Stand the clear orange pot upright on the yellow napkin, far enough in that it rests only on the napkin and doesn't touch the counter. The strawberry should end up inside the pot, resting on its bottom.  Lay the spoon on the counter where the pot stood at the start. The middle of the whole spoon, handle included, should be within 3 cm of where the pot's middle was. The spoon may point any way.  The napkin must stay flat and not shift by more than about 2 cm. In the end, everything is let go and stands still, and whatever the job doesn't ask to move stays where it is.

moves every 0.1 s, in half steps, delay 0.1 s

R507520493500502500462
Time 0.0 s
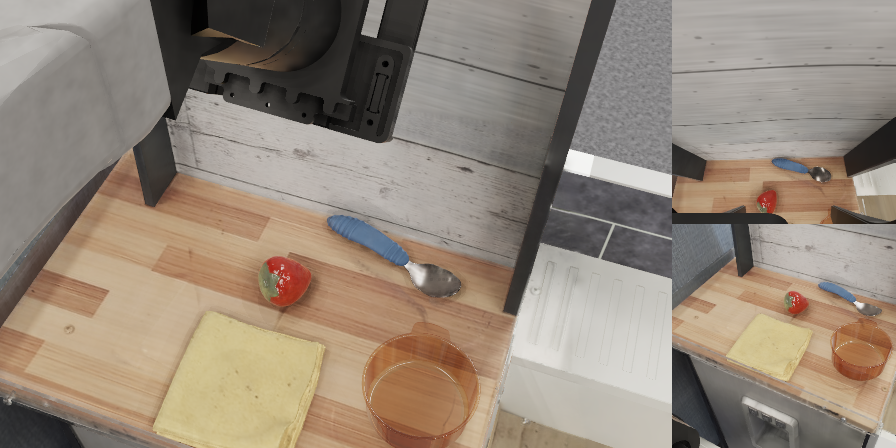C552 R498588343527568568593500463073

R512540486498504502462
R520582463493508503476
R524624439485512508500
R526656423476512510508
R527662419474512512500
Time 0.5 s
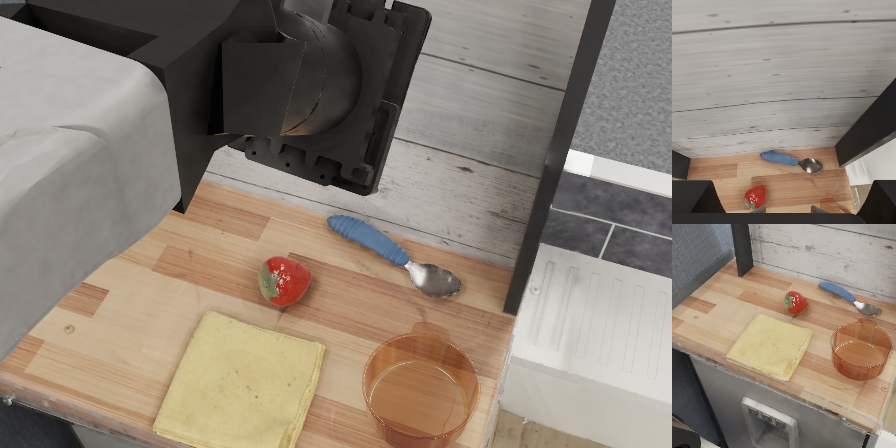C552 R502598337531570565590500457037

R523646433478510511500
R517628444480508509500
R507598469487502508500
R500582484489500508500
R497562493491498509500
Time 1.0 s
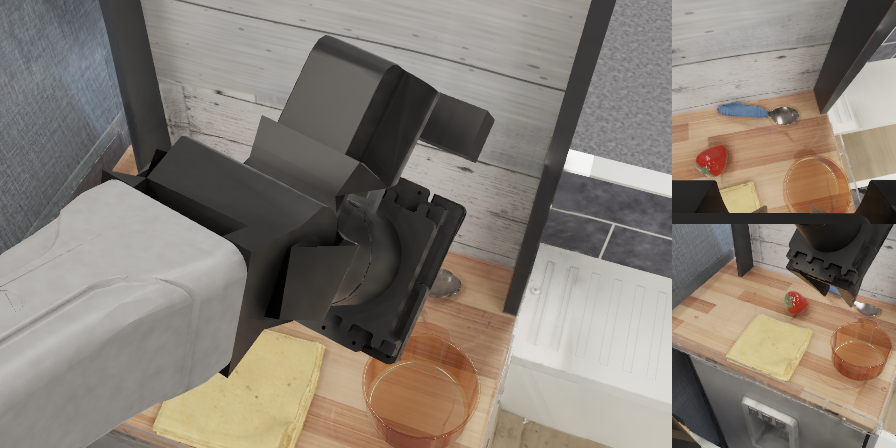C552 R507621324533579552586499448036

R493550493491496507500
R492538489493496507500
R490536486493496507500
R488538484491498509500
R486540484491498509500
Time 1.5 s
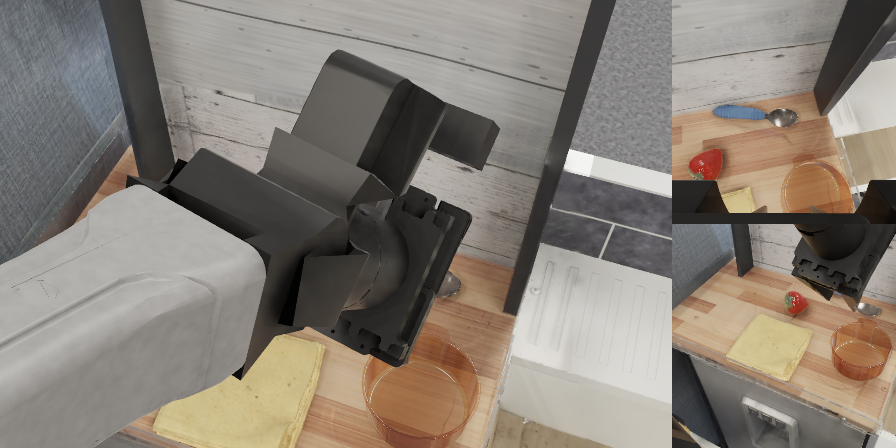C552 R508623325533579552586499448036

R486534486491498509500
R489524490493498505500
R497510495
hold
hold
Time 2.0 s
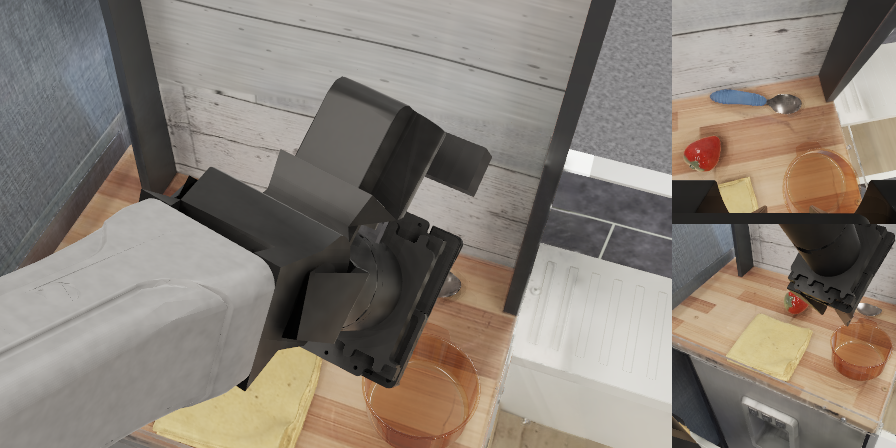C552 R506628324530582549586499449036

hold
R503516507493500505500
R508530515487500508500
R511542520482500511500
R516528529487500508500
R519502533
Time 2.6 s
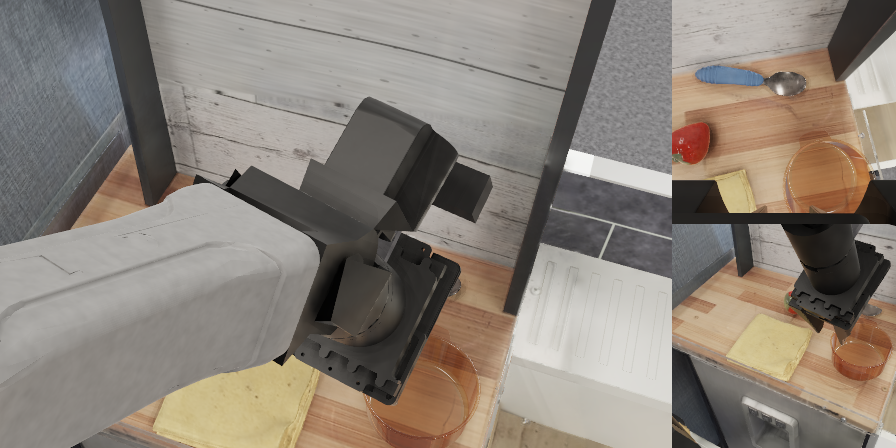C552 R505637323523589539586500449036

R517494531500500500500
R516494527500500500500
R516498527500500500500
R512498524500500500500
R512494524500500498500
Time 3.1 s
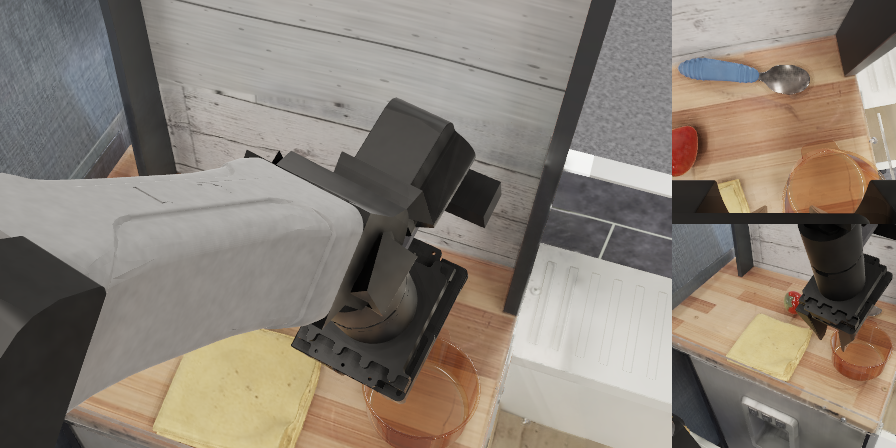C552 R506642324519592534586501449036

R512492524502500498500
R514492525502500498500
R515494523502502498500
R512490524
R512486526
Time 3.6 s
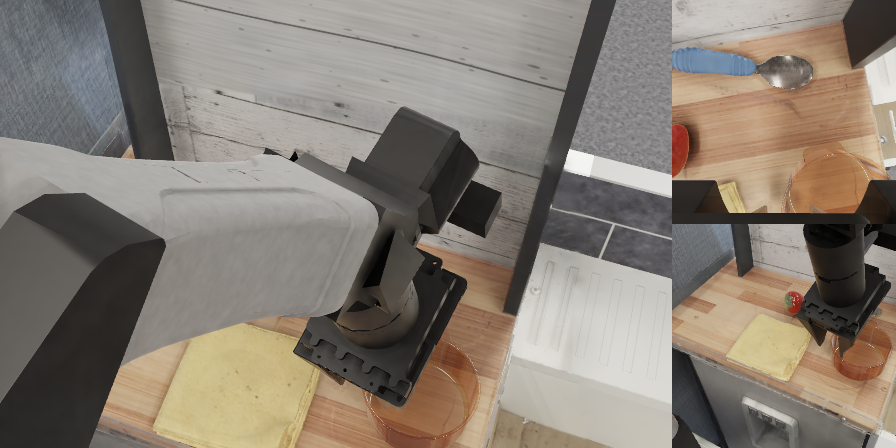C552 R506645324517594530586501449036

R514480526507500495500
R514480526507500495500
R516480527507500495463
R514480526507500495463
R513484520505502497478
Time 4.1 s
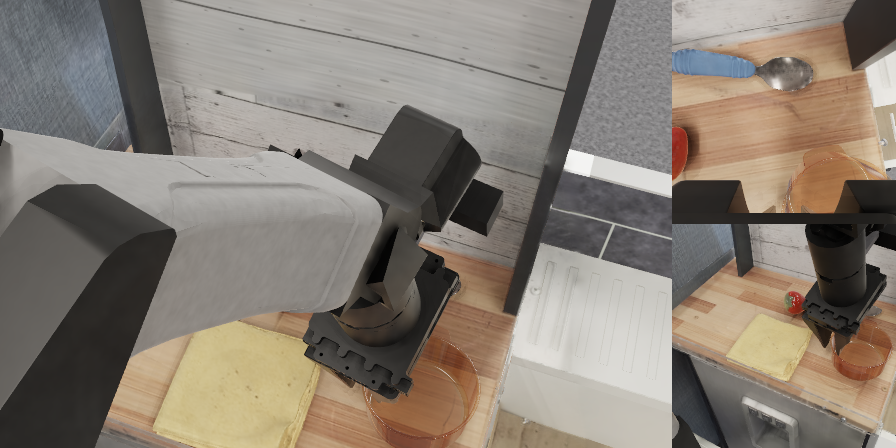C552 R507644325517594531586501449012

R507492509
R500498502
hold
hold
hold
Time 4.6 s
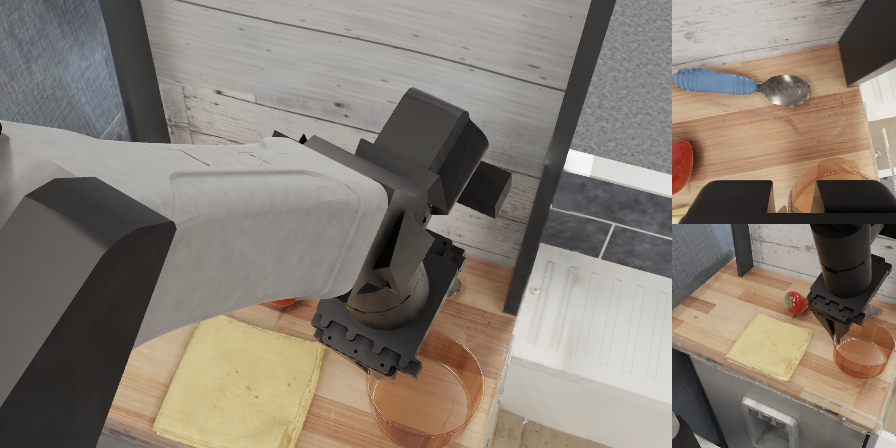C552 R508643327518593533586501449003

hold
hold
R495478491501500496497
R490456484501502492497
R453442493505502491497
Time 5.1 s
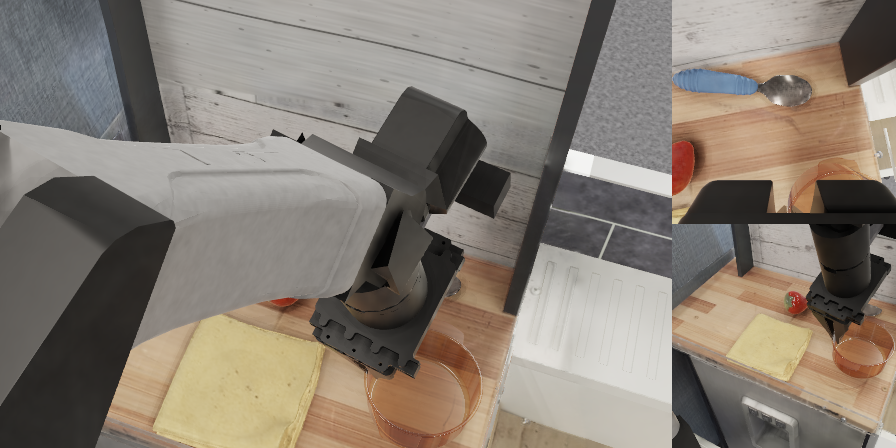C552 R508642327518593533586501449003

R420432504507504491497
R384444514509504495497
R367464512506506501497
R376484505503510505497
R392496501505514505497
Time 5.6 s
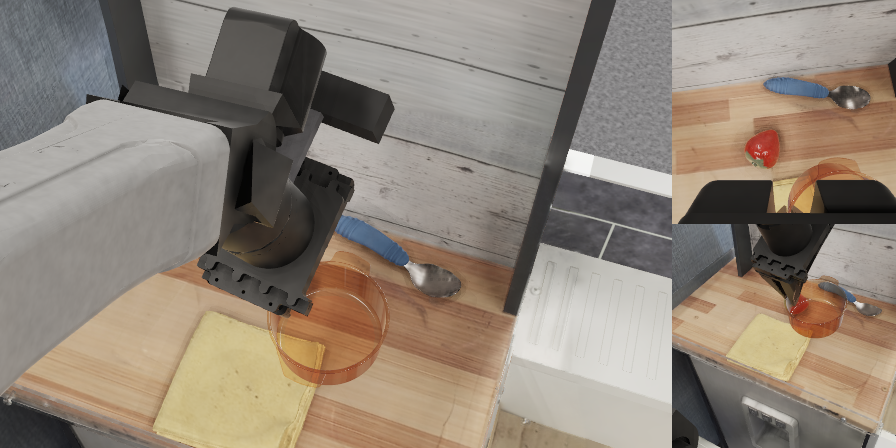C552 R487631335519589543589503455003

R435514486501516504497
R468528475496516501497
R495528469494514499497
R506520475496512497497
R507514481499508496497
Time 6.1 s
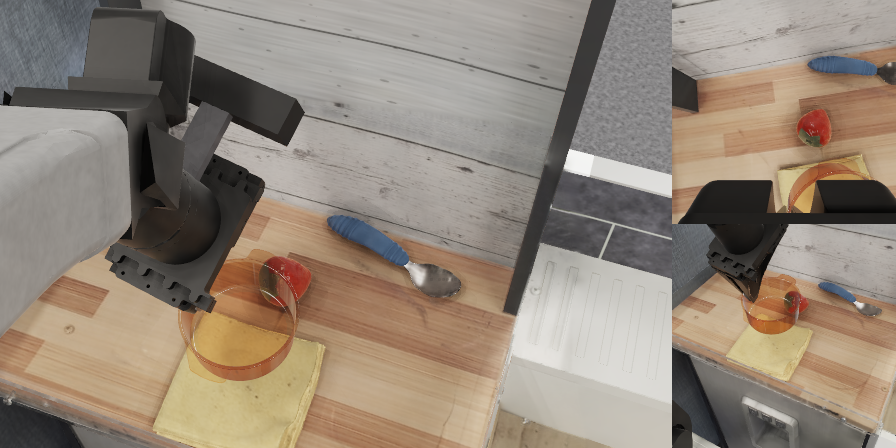C552 R474632335517589542587506452003

R507512481499504496497
R507512481
R507510483
R506506487
R505498497
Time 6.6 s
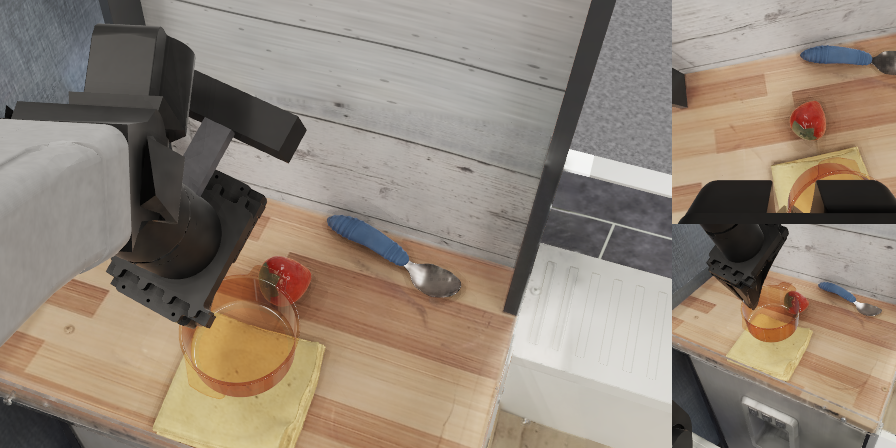C552 R475634333519590540586504450003

R504494503
R501496504
hold
hold
hold
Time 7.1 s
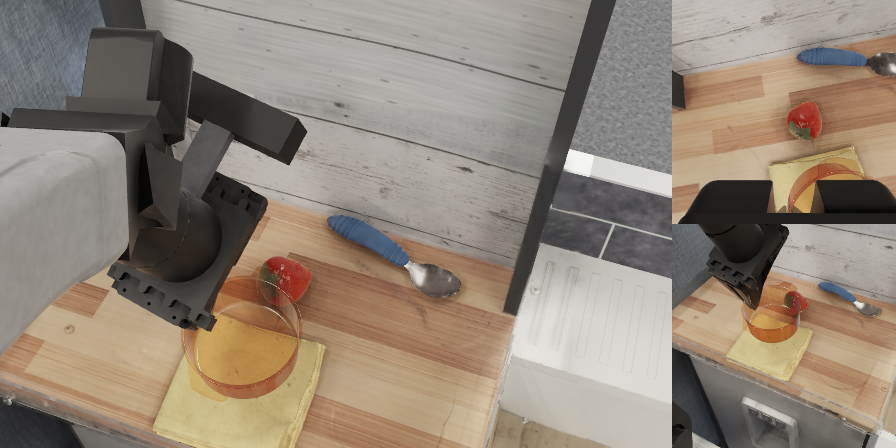C552 R475634333520589541586504450003

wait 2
R499512496494500501497
R499520494490500500497
R497526491488500500497
R498530490486500502497
R498530490486500502497
R498530490486500502497
R498532490486500502497
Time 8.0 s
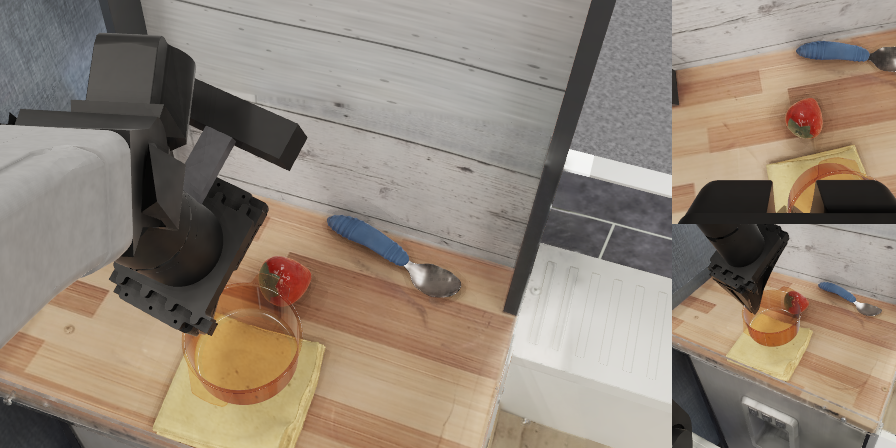C552 R475636333520590538586503450003

R498528490488500502497
R497524491490500500497
R497522491490500500497
R497520493490500500497
R497520493492500501497
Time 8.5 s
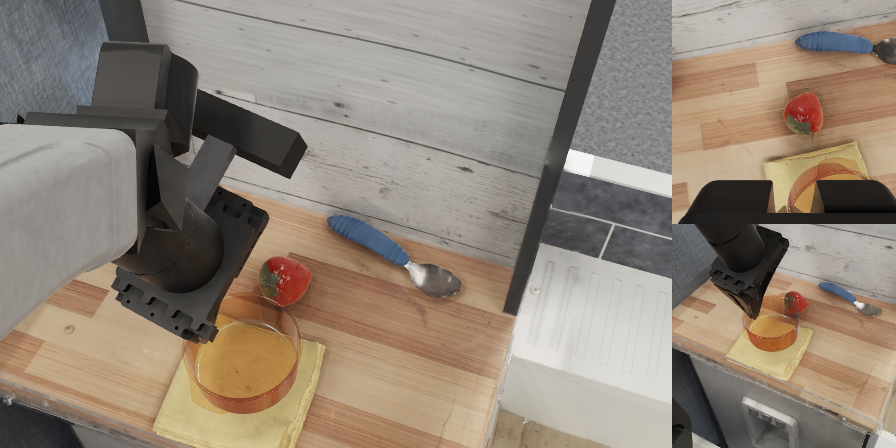C552 R475638332519591535586501450003

R499516494492500501497
R499514496494500501497
R499514494494500501521
R499514494494500501521
R499512496494500501518
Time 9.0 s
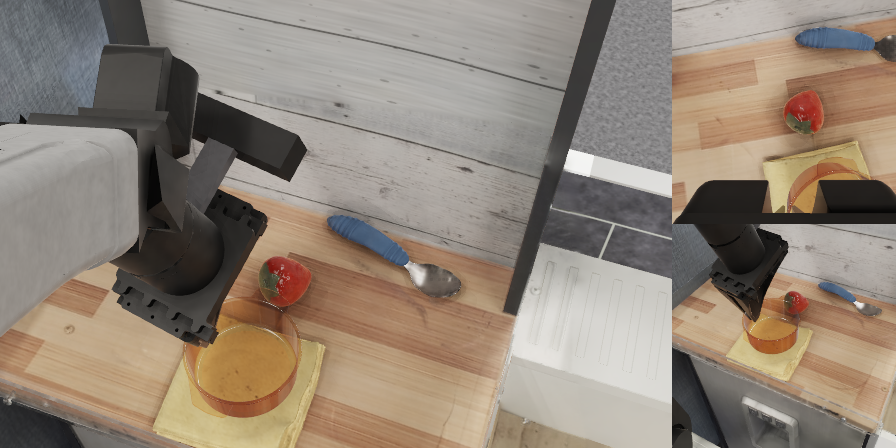C552 R475639332519592534586501450015

R499510496
R498504498
hold
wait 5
R502454512523502497500
R505408523547502495500
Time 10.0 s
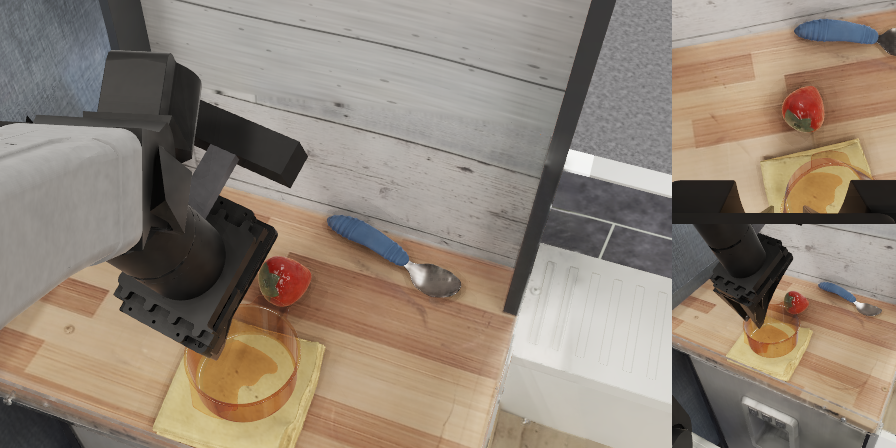C552 R475640331519593532586500450025

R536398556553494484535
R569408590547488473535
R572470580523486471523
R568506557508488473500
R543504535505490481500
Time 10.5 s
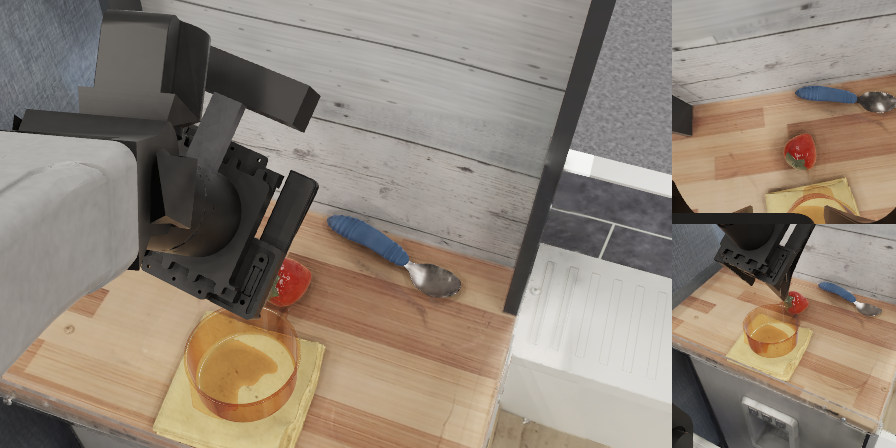C552 R481630339524582551588503453061

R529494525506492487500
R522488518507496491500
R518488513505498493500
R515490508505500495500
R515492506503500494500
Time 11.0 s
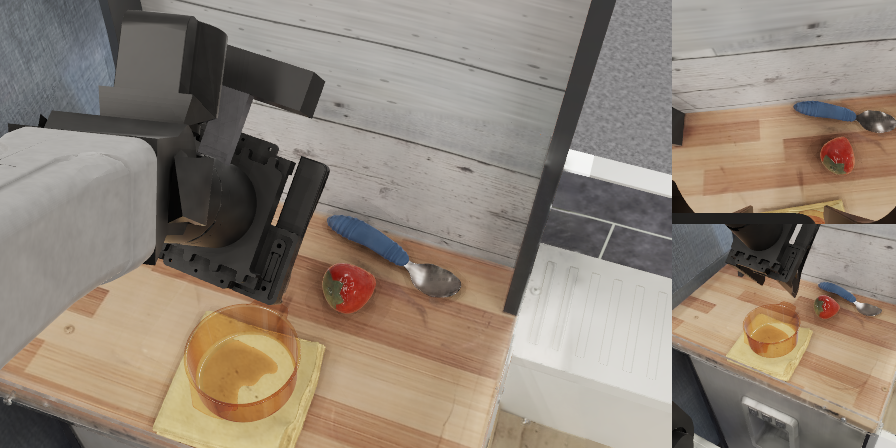C552 R483631342526580553590499457061

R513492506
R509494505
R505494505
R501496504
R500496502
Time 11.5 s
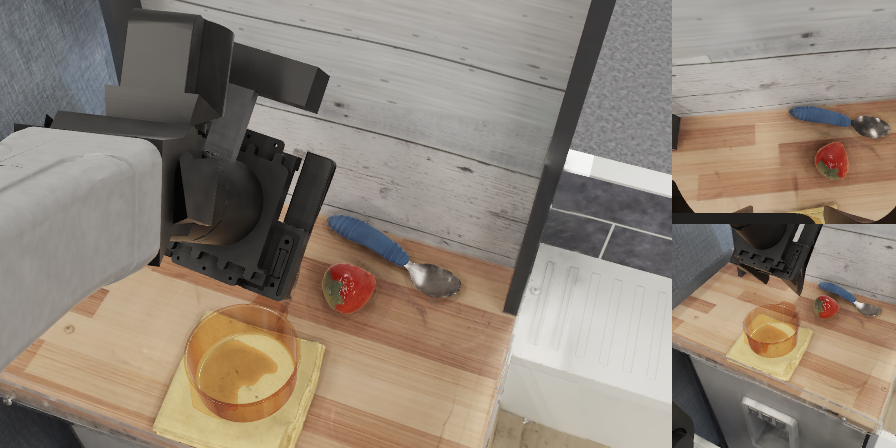C552 R485631342528579554590498457061

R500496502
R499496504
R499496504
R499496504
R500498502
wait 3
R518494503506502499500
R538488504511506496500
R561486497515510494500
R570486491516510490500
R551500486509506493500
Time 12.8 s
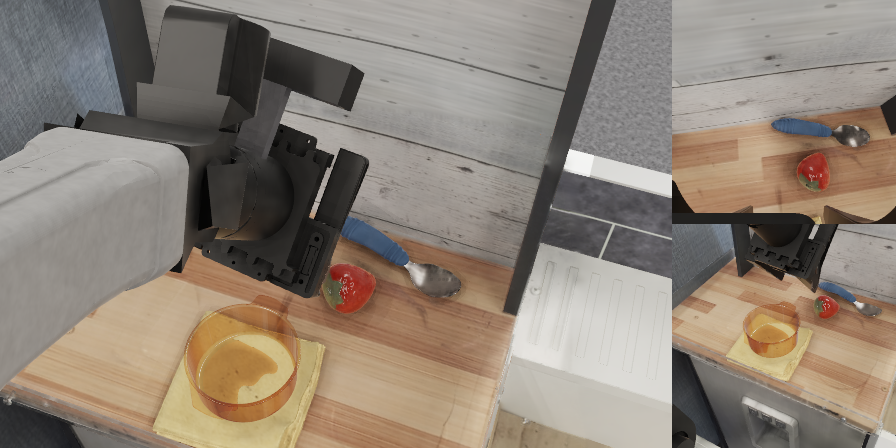C552 R493629343534576555587497451061

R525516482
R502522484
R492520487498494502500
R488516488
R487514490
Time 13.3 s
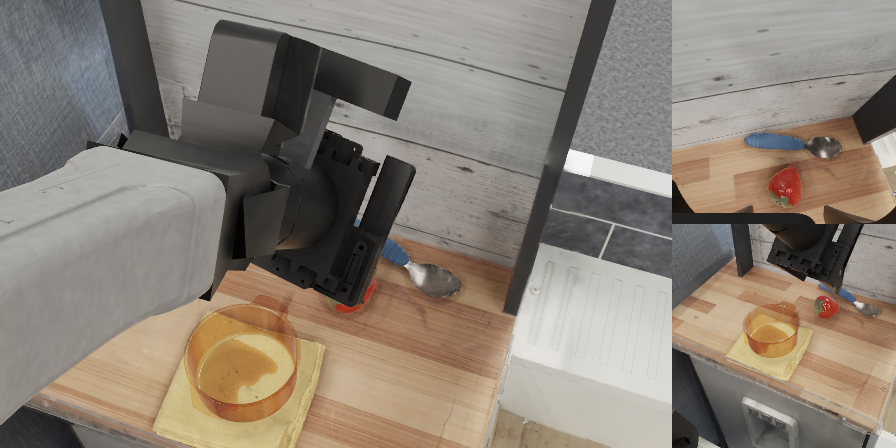C552 R500628342539573556585495447061

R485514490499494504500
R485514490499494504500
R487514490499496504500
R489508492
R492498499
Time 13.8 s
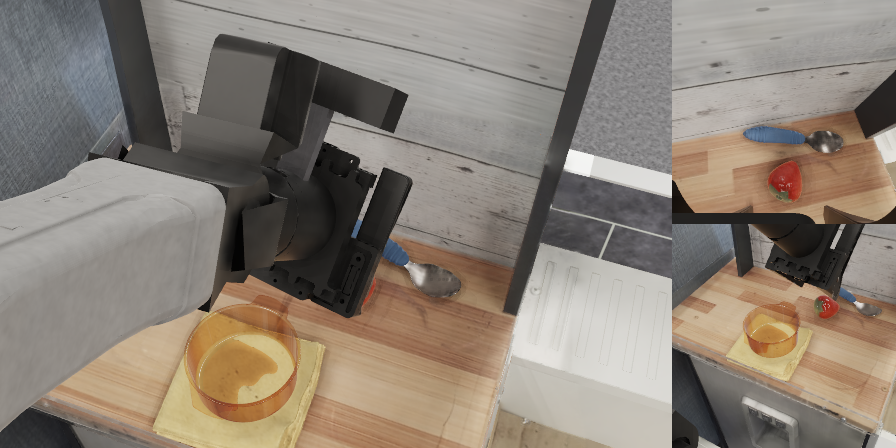C552 R499630341538574556585495448061

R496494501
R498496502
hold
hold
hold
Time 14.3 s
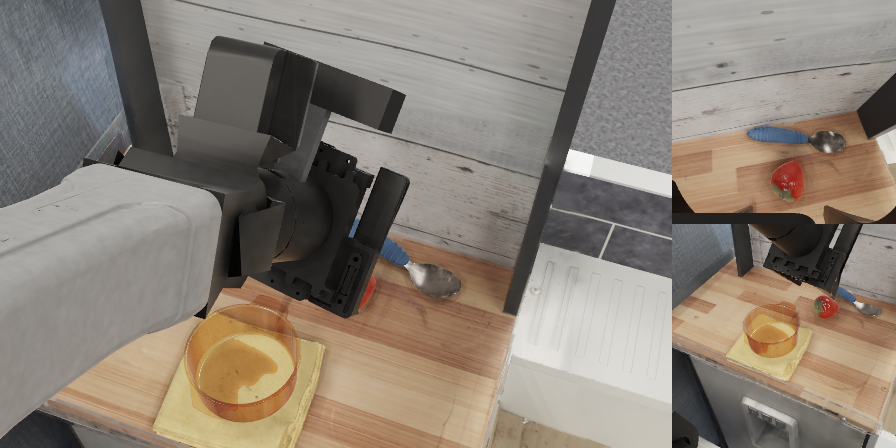C552 R499630341537573557586497449061

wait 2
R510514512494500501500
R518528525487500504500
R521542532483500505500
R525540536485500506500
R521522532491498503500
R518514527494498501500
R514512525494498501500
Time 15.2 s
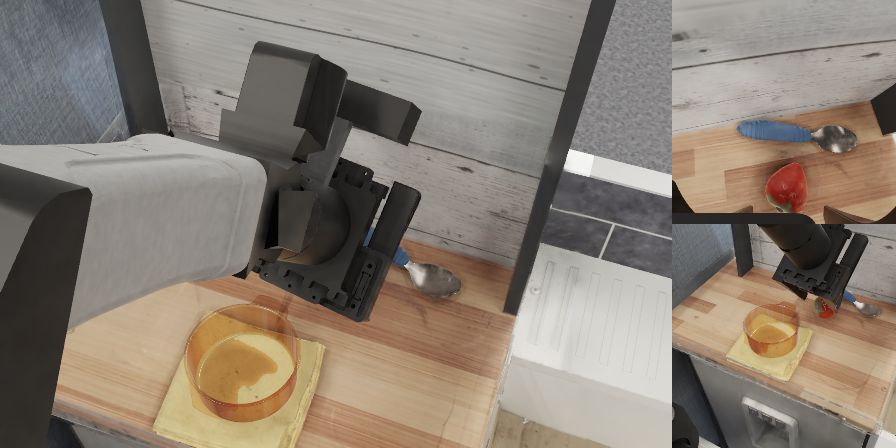C552 R500639343534581549586495449061

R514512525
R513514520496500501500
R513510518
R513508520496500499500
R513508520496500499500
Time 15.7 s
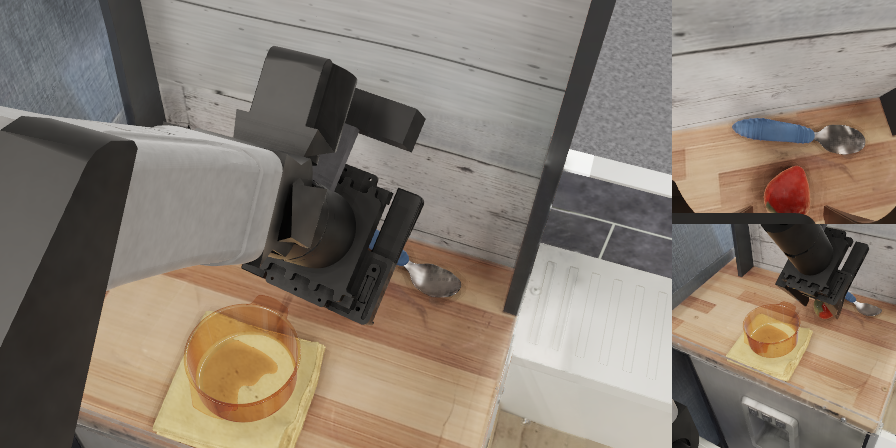C552 R501643344533583545586494450061

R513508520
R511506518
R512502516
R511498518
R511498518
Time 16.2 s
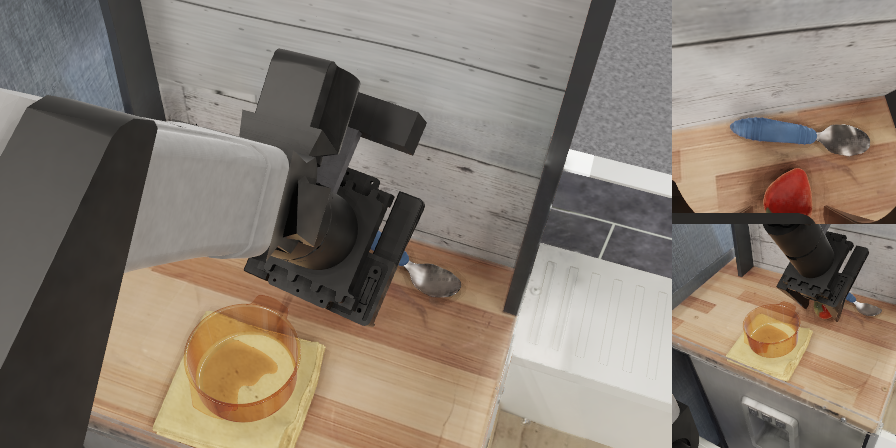C552 R501644344532584544586493450061

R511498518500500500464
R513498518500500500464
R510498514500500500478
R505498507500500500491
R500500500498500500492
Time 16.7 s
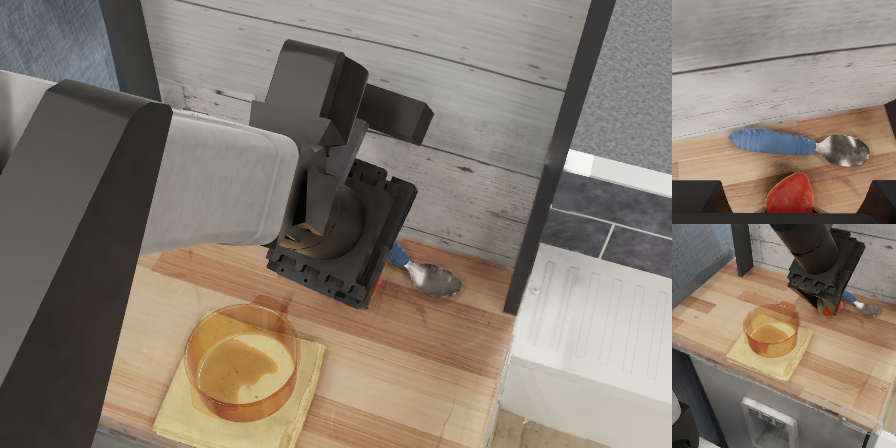C552 R503644346532584544586493449033

R500502500498500500492
hold
hold
hold
hold
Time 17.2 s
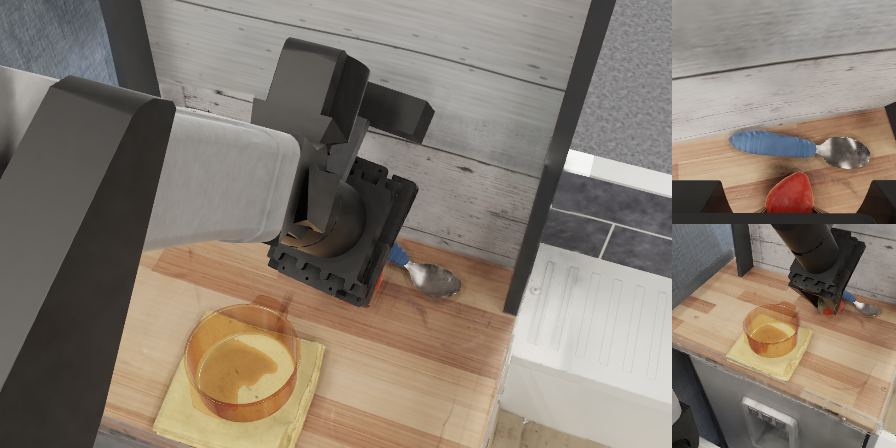C552 R503644347532584544586493449033

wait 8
R487488482495494507490
R473476465490490513490
R469436465490478513490
R474394472494468511490
R470366475501460504490
R458362471506454501490
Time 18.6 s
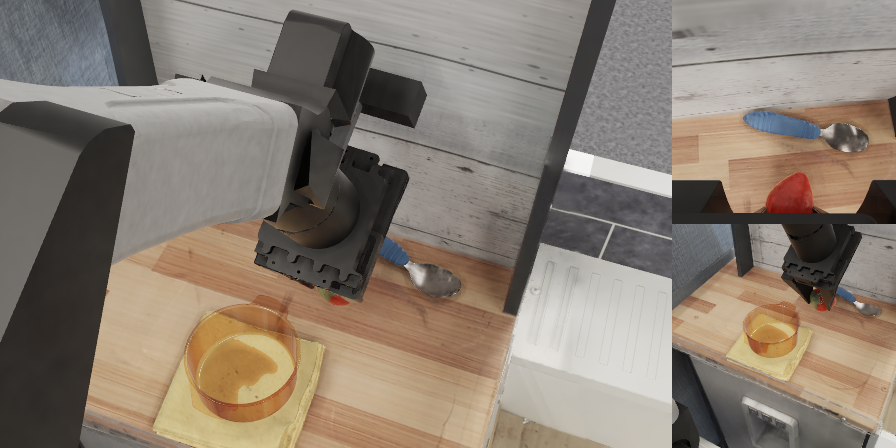C552 R500636344524587542591495459033

R429406446504450501490
R412450428498448502490
R410506425491452503490
R417550424485456504490
R444572432481468505490
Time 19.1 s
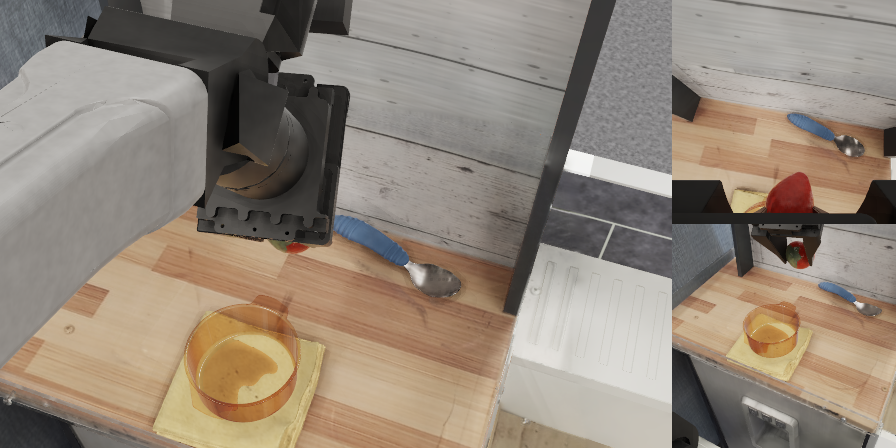C552 R490618338513583554599495485033

R464566446483476503490
R481538469492484501490
R486518484498490500490
R487508490502492500490
R487508490502494502490
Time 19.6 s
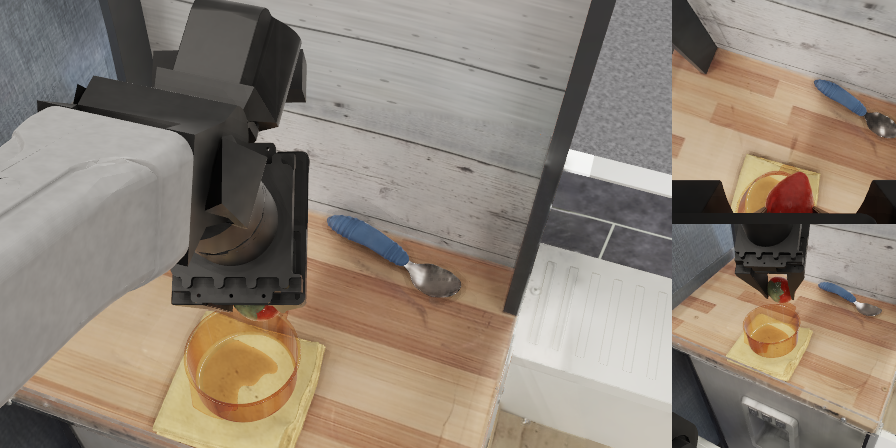C552 R485626331506588547600495496033

R487508490
R489508490
R491506493
R494500499
R497496504
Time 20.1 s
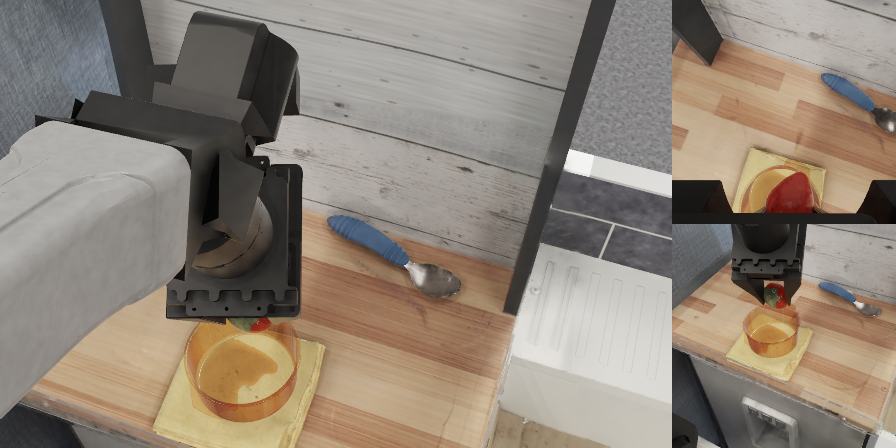C552 R484628329504589546600497498033

R501496506
R501498504
R501500504
R501500504
hold
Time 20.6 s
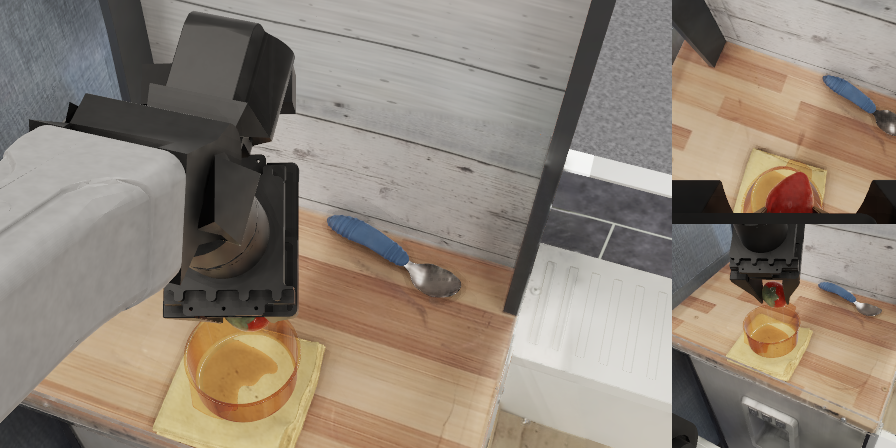C552 R483628330503588547600497499033

hold
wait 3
R499520494492500501490
R497536491483502503490
R498544490481502505490
R500548488479502505490
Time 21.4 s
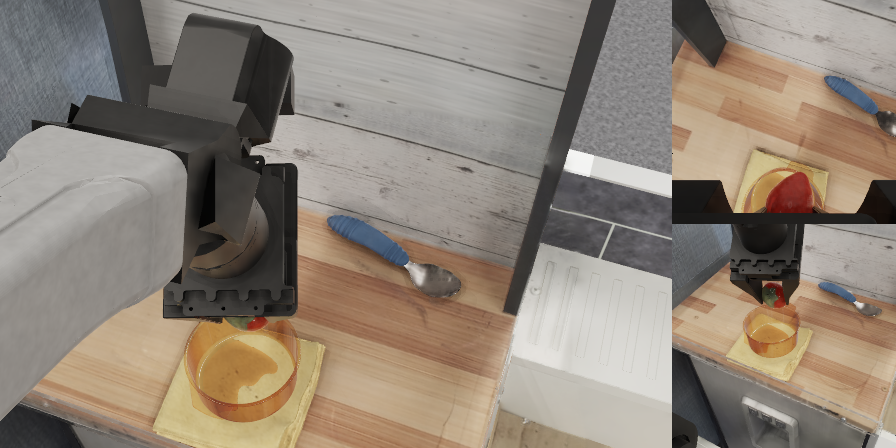C552 R483628330503588547600497499033

R500542488481502503490
R502536490483502503490
R502532490486502502490
R501530492488502502490
R501528492488502502490
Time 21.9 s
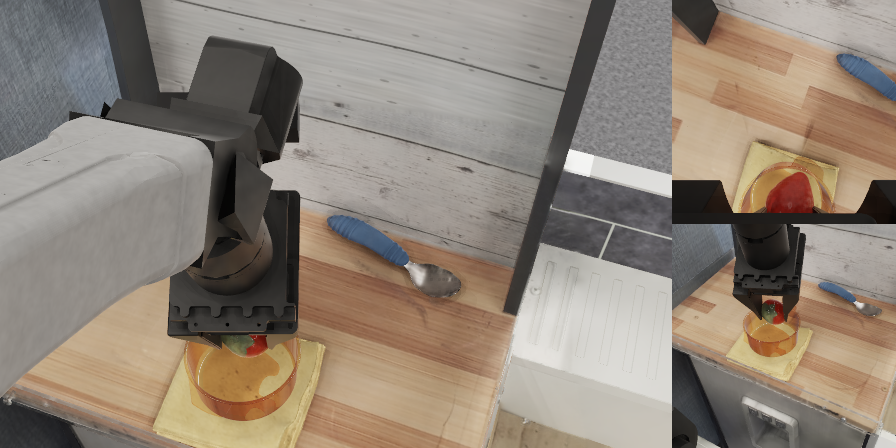C552 R483635328500593538600500500033

R501530492488502502490
R501526492488502502490
R501522492490502502490
R503520494490502500490
R503516494492502501490
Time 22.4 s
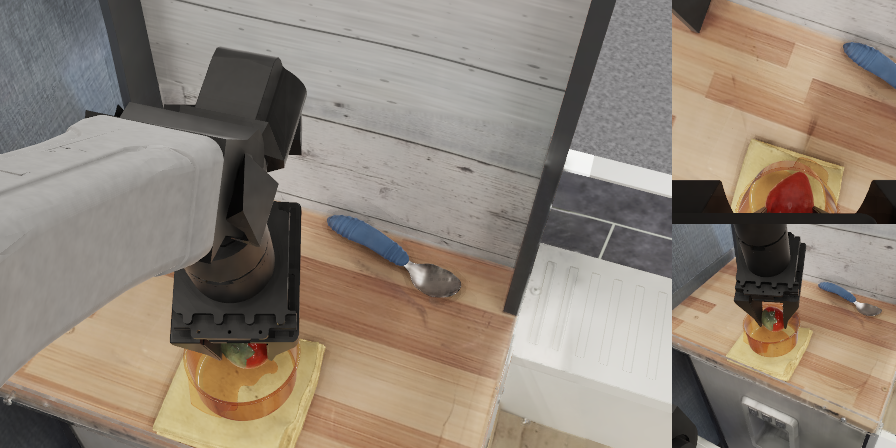C552 R482638328499594534600501500033

R503514496494502501490
R503510496
R503510496
R503510496494502499514
R503508496494502499511
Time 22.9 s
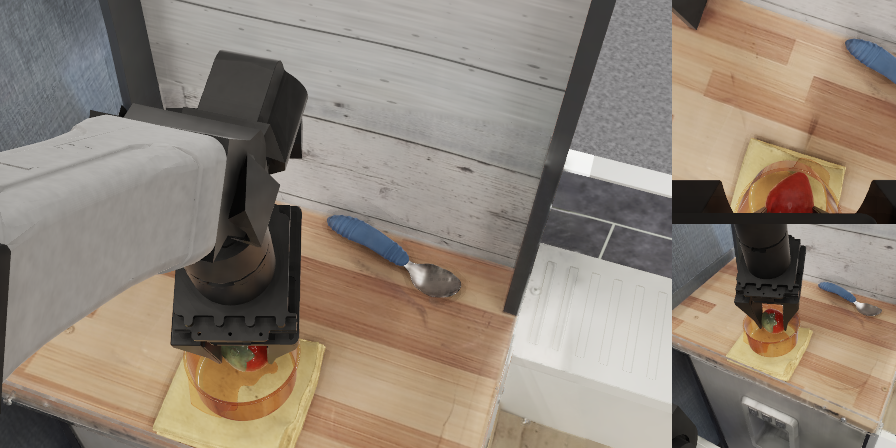C552 R482639327499595533600501500034

R502506498496502499508
hold
hold
R504498501
hold
